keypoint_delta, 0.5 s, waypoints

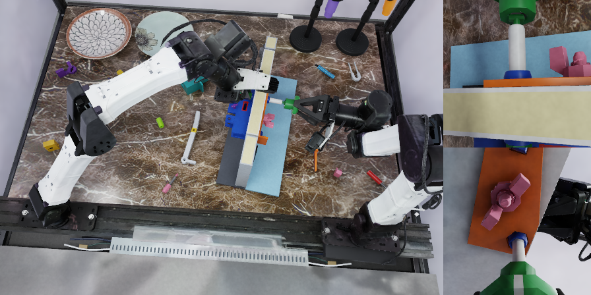R 210 757 436, -97 0 23, -7 -95 -30, 45. L 78 746 462, 53 84 10, -21 25 -94, 16. Camera 926, 2 92 39, 100 -2 0

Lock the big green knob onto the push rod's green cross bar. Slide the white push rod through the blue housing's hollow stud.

R495499501499488498501510504 L500500500503496515497504485
